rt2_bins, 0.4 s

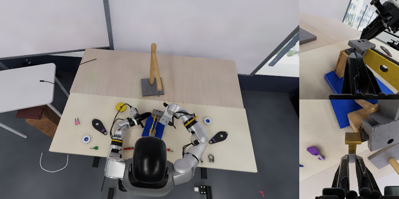R 366 -98 94, 38 5 -92, 44 87 22, 10. L 341 18 91, 53 -85 0, -80 -49 35, 0. Camera -91 8 1041, 49 1 -87, 7 -100 2

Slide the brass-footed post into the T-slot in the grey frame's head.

0 128 134 126 128 128 129 255 127 123 128 128 128 128 255
